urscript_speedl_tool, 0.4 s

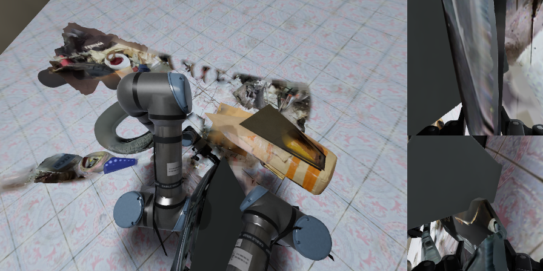R -102 905 -378, 39 42 82, 14 85 -50, 51. L 40 923 165, 65 38 -66, -26 93 27, 43. Camera 1017, -7 92 38, 100 7 0

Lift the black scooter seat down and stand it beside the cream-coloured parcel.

speedl(in_tool([-0.007, 0.022, 0.011, 0.00, 0.00, 0.00]), a=5) # right
rq_move(222) # right
speedl(in_tool([-0.002, 0.023, 0.009, 0.00, 0.00, 0.00]), a=5) # left
rq_move(255) # left
